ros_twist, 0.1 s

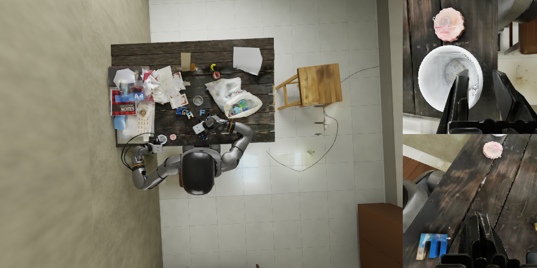R 161 37 78, -34 63 -70, 88 47 -1, 0. L 73 279 40, 16 -48 -86, -98 -1 -17, 25. Camera 147 -4 849, 0 0 -100, -1 -100 0

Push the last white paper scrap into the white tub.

right_twist: {linear: {x: 0.000, y: 0.000, z: 0.000}, angular: {x: 0.00, y: 0.00, z: 0.00}}
right_gripper: {position: 0.000}
left_twist: {linear: {x: -0.006, y: 0.095, z: 0.107}, angular: {x: 0.00, y: 0.00, z: 0.00}}
left_gripper: {position: 0.026}
